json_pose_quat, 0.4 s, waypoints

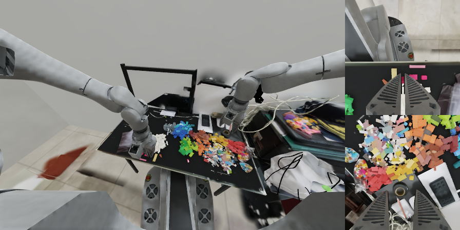R 311 -326 109, 15 -15 -98, 72 69 0, 70. L 164 166 36, 0 0 -100, 23 97 0, 6. Base. Camera -107 25 597, 75 1 -67, 0 -100 -1
{"right": {"position": [0.311, -0.326, 0.109], "rotation": [0.096, 0.390, 0.915, -0.040], "gripper": 0.070}, "left": {"position": [0.164, 0.166, 0.036], "rotation": [0.002, -0.118, -0.993, 0.001], "gripper": 0.006}, "base": [0.000, 0.000, 0.000]}

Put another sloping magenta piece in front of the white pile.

{"right": {"rotation": [0.097, 0.386, 0.916, -0.040], "gripper": 0.071}, "left": {"position": [0.163, 0.165, 0.022], "gripper": 0.002}}
